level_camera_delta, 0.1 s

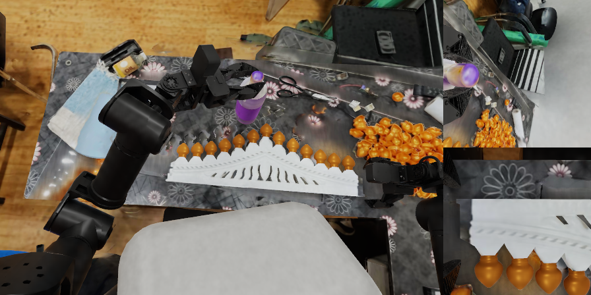R 453 874 98, -17 98 2, 8 -1 100, 92. L 95 633 344, 85 37 38, 41 -1 -91, 32. Camera 903, 0 97 25, 100 0 0

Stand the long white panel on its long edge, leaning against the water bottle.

R499504499500500500500 L498508502500500501468
